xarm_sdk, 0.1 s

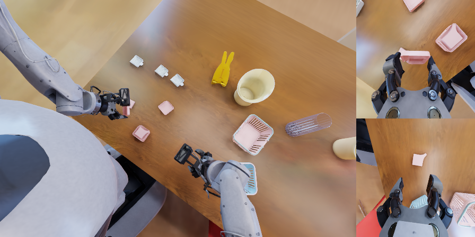R 289 -185 101, -8 41 -91, 98 20 0, 65. L 214 196 85, 46 -23 -86, -57 -82 -8, 63. Camera 223 -144 847, 18 18 -97, 73 -68 1
right.set_servo_cartesian([288.7, -185.5, 101.3, 179.9, -25.0, 101.4])
right.set_gripper_position(457)
left.set_servo_cartesian([213.5, 196.0, 84.8, -174.5, -30.3, -37.8])
left.set_gripper_position(443)

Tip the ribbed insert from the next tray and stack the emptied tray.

right.set_servo_cartesian([288.6, -185.6, 101.2, 179.9, -24.9, 101.4])
right.set_gripper_position(463)
left.set_servo_cartesian([183.2, 212.9, 84.4, -178.2, -36.1, -29.8])
left.set_gripper_position(338)
